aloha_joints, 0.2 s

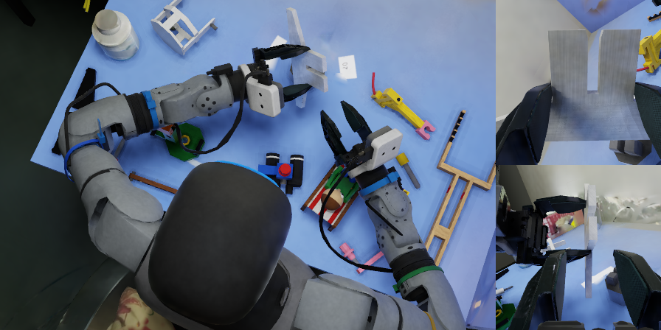R joints -17 -52 44 -10 64 -22 18, 291 -61 163, 65 76 8, 75 -61 -25, 36. L joints -45 56 -57 -5 -12 -6 2, 343 9 161, 62 -78 -10, -57 -36 -74, 60. Camera -14 -32 1008, 20 8 -98, 36 -93 0
[-0.784, 0.979, -0.996, -0.094, -0.204, -0.106, 0.035, 0.73, -0.304, -0.900, 0.765, -0.171, 1.112, -0.381, 0.311, 0.44]

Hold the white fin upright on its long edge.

[-0.784, 0.979, -0.996, -0.094, -0.204, -0.106, 0.035, 0.24, -0.366, -0.850, 0.777, -0.136, 1.111, -0.339, 0.287, 0.30]
